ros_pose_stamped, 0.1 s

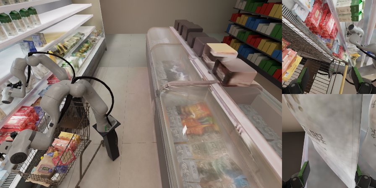R 429 -685 516, -50 -85 13, 85 -52 -10, 87. L 594 316 554, 0 -91 -42, -1 -42 91, 88. Camera 408 1348 1426, -57 -54 -62, -69 72 0
right_pose: {position: {x: 0.4292, y: -0.6851, z: 0.5156}, orientation: {x: 0.555, y: 0.354, z: -0.671, w: 0.342}}
right_gripper: {position: 0.0869}
left_pose: {position: {x: 0.5939, y: 0.3156, z: 0.5540}, orientation: {x: 0.843, y: -0.005, z: 0.004, w: 0.538}}
left_gripper: {position: 0.0876}

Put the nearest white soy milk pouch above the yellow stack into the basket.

right_pose: {position: {x: 0.4208, y: -0.7007, z: 0.5124}, orientation: {x: 0.565, y: 0.337, z: -0.685, w: 0.315}}
right_gripper: {position: 0.0872}
left_pose: {position: {x: 0.5940, y: 0.3157, z: 0.5539}, orientation: {x: 0.843, y: -0.005, z: 0.004, w: 0.537}}
